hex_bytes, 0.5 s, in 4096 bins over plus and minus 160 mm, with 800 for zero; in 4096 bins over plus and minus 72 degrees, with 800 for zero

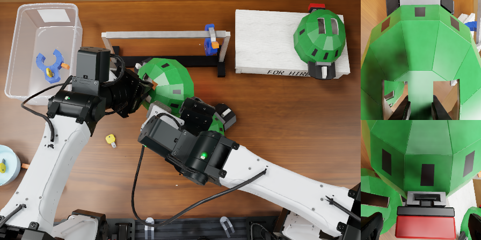R 26 681 237, 4 68 73, 36 -69 63, 78. L -79 687 306, 55 70 45, 37 -69 63, 18. Camera 894, 0 95 31, 100 0 0

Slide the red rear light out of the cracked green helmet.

8017FA8008018007FBFFF805802800801803803FFF
